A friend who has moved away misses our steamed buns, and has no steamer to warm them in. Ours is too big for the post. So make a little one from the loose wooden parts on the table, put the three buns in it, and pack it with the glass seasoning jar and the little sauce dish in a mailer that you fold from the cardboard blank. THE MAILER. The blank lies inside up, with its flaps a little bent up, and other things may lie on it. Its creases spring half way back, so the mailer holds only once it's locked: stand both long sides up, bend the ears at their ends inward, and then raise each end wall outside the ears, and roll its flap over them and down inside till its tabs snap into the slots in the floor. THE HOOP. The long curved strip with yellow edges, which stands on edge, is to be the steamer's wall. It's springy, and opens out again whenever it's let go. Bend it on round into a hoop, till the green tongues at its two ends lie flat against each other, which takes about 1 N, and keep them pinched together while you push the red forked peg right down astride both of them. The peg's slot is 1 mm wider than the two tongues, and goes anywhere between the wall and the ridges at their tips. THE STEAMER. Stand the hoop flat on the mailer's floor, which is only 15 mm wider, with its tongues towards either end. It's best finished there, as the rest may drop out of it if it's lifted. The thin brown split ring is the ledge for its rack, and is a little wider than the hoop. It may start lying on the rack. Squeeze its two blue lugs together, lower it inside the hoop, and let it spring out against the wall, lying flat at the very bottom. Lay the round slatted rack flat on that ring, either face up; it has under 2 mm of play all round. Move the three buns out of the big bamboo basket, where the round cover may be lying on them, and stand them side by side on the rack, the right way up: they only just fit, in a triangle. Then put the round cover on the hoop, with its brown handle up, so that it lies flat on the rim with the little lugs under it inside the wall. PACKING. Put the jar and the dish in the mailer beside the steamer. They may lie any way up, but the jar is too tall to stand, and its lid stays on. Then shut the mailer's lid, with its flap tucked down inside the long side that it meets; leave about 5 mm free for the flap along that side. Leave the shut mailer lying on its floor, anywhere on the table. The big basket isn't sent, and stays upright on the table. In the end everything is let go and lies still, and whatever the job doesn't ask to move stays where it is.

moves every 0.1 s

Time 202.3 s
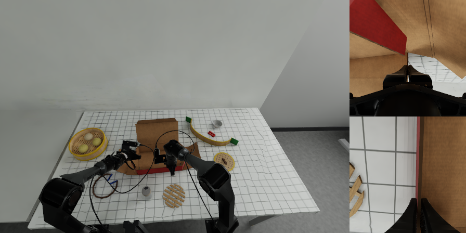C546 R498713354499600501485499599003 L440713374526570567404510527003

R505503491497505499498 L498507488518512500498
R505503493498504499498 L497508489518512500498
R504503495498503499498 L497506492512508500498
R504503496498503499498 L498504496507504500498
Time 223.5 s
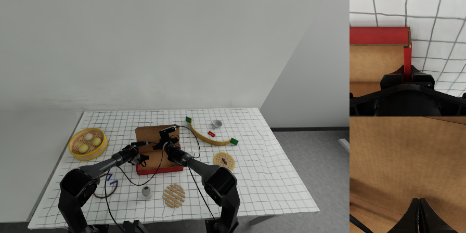C546 R484692389470560574590494542000 L447721361501595530401504491008

R494482543506499505500 L497505497
R495487541505499505500 L496505497
R495490540506499505500 L497505497
R496485529506499505500 L497505497
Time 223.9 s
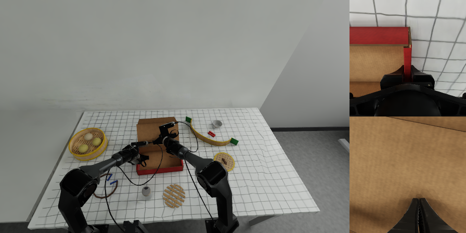C546 R482697400469560574590494542000 L447721361501595530401504490008

R497479518506499505500 L497505497
R498474512506499505500 L497505497
R499473510506499505500 L497505497
R499473509506499505500 L497505497
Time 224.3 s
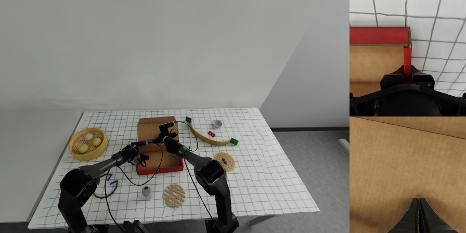C546 R482697402469560574590495543000 L447721361501595530401504490008

R499473509505499504500 L497505497
R498477507505500504500 L497505497
R498482504503500503500 L497505497
R499489501502500502500 L497505497
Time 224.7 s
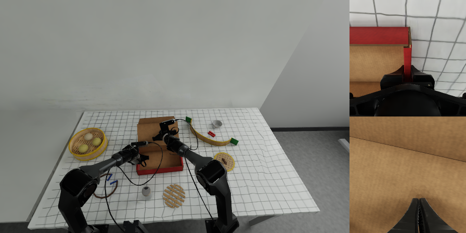C546 R481692404467556576590496542000 L447721361501595530401504490008

R500494500 L497505497
R500498500 L497505497
L497505497
L497505497
L497505497
R507490480500498501500 L498503499499500501514
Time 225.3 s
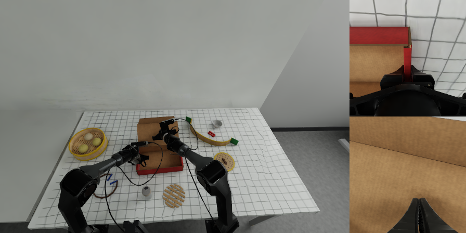C546 R481691403466555576590497543000 L446721361501595530401504490010

R514480461500497503500 L499501500500500500507
R514485438498491506500 L501498502501500500517
R509495425496486509500 L506491506503501498512
R502512418494480509518 L507470506503501498506
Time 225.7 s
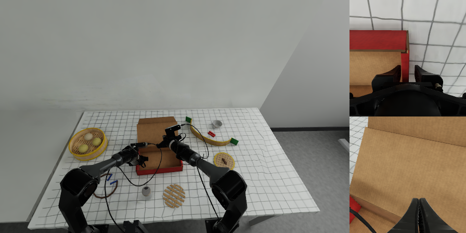C546 R486686384455554571585503552003 L445722360500596528401503490028

R498522416493477509518 L507450506503501498500
R496526416496475509530 L503430501508506495500
R496527417498474509519 L500421495513511492500
R497523424503479509526 L491439480518519492500
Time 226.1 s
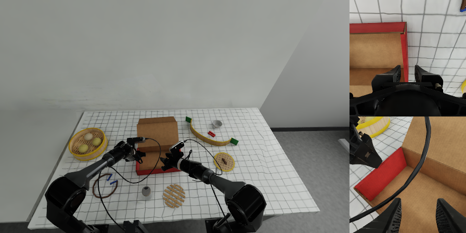C546 R486694356432552552566513574040 L444704359505593535400507497028

R498520431506483509519 L482461465520525494500
R499517439509488508527 L478484458521528497516
R498515442510490507519 L479493459522527499516
R499514442511491504509 L484495468521521500508
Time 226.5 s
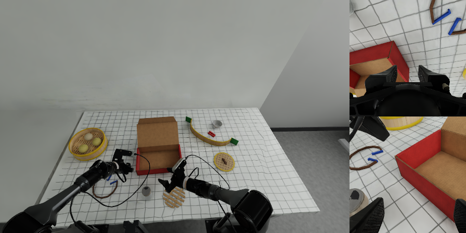C546 R486700335421542544553511584071 L433703343519586547404506527043

R500515442511491502500 L487493476519516500500
R494519443510489499500 L495489490514509499500
R489523444509488496500 L501487500510504498500
R481524468507492495500 L505486506507501497500
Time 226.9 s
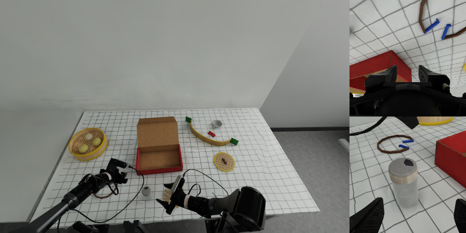C546 R483705316415538536540501592071 L430704337522582553407502537043

R476522491506498495500 L506486508506501497500
R482515502504501497500 L505487507505501497500
R490507502 L505487507505501498500
R498504501 L505489506504500498500
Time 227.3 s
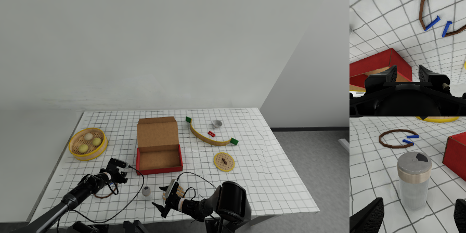C546 R478709316416538538539495592071 L430703338524581554407502537043

R500504499 L504491506503500498500
R500504499 L503494504
R500504499 L501497502
R500503499
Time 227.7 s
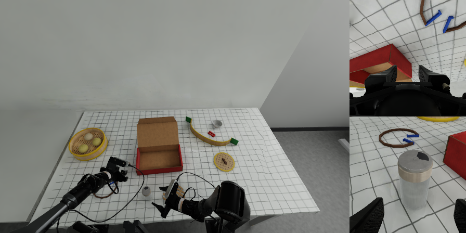C546 R478709316416539538539495592071 L431701339524579556407502537043

hold
hold
hold
hold
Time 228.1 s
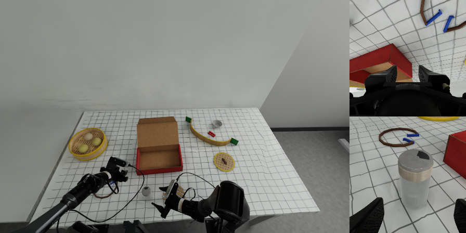C546 R478710316416539538539495592071 L431701339525579556407502537043

R495502502
R490504504
R482506507
R476507509
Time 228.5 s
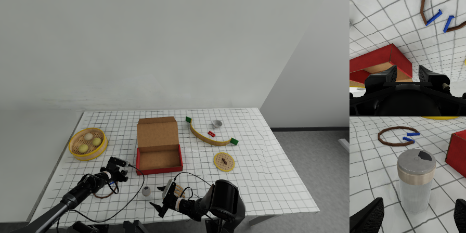C546 R474712317416540538539495592071 L431701339525579556407503537043

R475507510
R476507510500500501500
R478508510
R478509510
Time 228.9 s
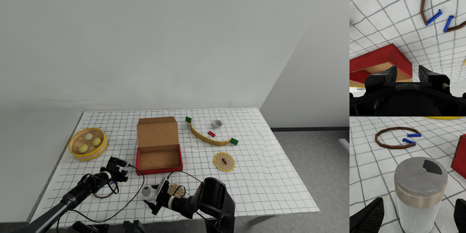C546 R466715320416539538539495592071 L431701339525579556407503537043

R485505507
R493501504
R500499501
R504498499
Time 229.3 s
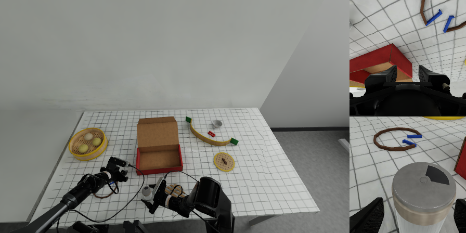C546 R463716321416539538539495592071 L431701339525579556407503537043

R503499499500499500460
R503499499500499500460
R502498499500500501468
R502498500500500501482
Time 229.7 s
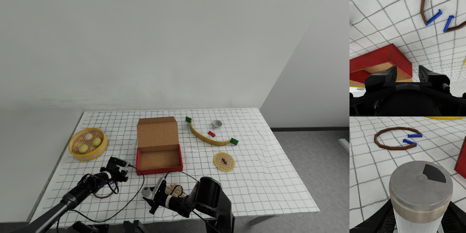C546 R464716321416539538539495592044 L431701339525579556407503537043

R502498500500500501482
R502498500500500501482
R501498500
hold
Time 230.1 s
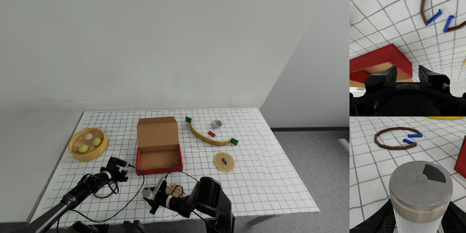C546 R464716321416539537539495592044 L431701339525579556407503537043

R503478506501500500490
R506458512
R512447525504502498490
R516445536506503495490
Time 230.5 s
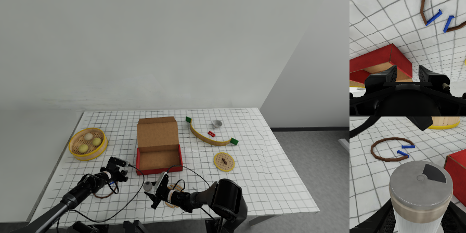C546 R467704326417539539540493591044 L431701339525579556407503537043

R518450541507505490490
R519455542508506487490
R519460540508506483490
R519462539508507481490
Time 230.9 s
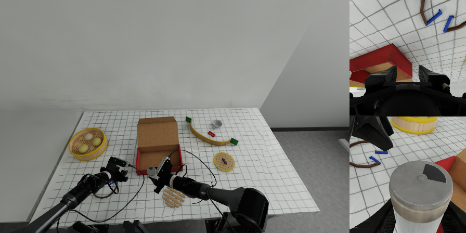C546 R473690340426548548543479588044 L431701339525579556407503537043

R520467540506507478490
R522472542505508476490
R524485544502507471490
R525496546499507467490
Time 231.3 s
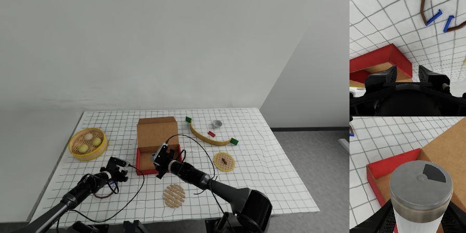C546 R481682354446563556542463583044 L431701339525579556407503537043

R526512545497505461490
R527521544496504457490
R528527544497502451490
R529529546497500448490
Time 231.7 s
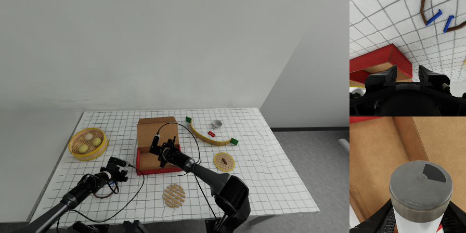C546 R488689369484582555522449583044 L431701339525579556407503537043

R527533543496497447490
R525536539494495448490
R516535524494497461490
R509532511495500473490
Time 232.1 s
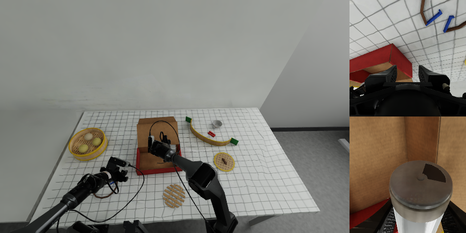C546 R495702382525583550491450586044 L431701339525579556407503537043

R504516502498502486490
R501503499500502493490
R501494499501502497490
R501491500
